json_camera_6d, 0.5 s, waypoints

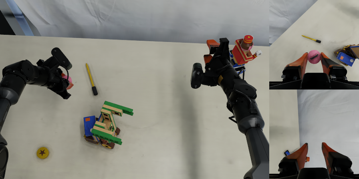R 235 -122 841, -16 -66 73, 1 -74 -67, 47. L -243 -31 938, 32 7 95, 64 72 -27, 41. Camera 989, 0 -46 -89
{"right": {"position": [0.235, -0.122, 0.841], "rotation": [-0.987, 0.102, -0.126, 0.008, -0.744, -0.668], "gripper": 0.047}, "left": {"position": [-0.243, -0.031, 0.938], "rotation": [0.703, -0.686, -0.187, 0.636, 0.725, -0.266], "gripper": 0.041}}

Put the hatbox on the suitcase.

{"right": {"position": [0.235, -0.122, 0.841], "rotation": [-0.987, 0.102, -0.127, 0.009, -0.744, -0.668], "gripper": 0.046}, "left": {"position": [-0.176, 0.077, 0.903], "rotation": [0.843, -0.378, -0.383, 0.197, 0.879, -0.434], "gripper": 0.000}}
